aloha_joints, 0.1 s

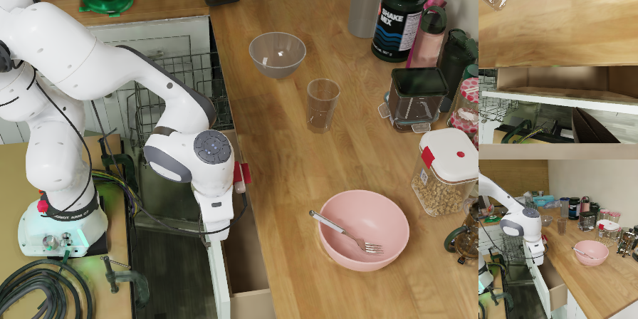R joints -8 -22 -22 -161 9 136 10, 311 -122 290, 1 27 -96, -2 -96 -27, 0. Camera 206 -950 1436, 13 65 -75, 98 -20 0
[-0.142, -0.384, -0.378, -2.811, 0.161, 2.377, 0.182, 0.00]

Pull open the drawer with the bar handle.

[-0.146, -0.328, -0.344, -2.745, 0.136, 2.387, 0.241, 0.00]
